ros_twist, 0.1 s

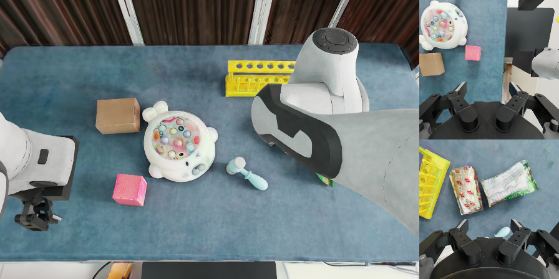R 533 -222 155, -1 0 -100, -89 -46 1, 85. L 331 253 302, -1 2 -100, -100 -1 1, 85. Camera 193 -28 862, 41 1 -91, 1 -100 -1

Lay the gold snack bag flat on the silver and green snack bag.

right_twist: {linear: {x: 0.109, y: 0.014, z: -0.080}, angular: {x: 0.00, y: 0.05, z: 0.33}}
right_gripper: {position: 0.085}
left_twist: {linear: {x: 0.000, y: 0.000, z: 0.000}, angular: {x: 0.00, y: 0.00, z: 0.00}}
left_gripper: {position: 0.085}
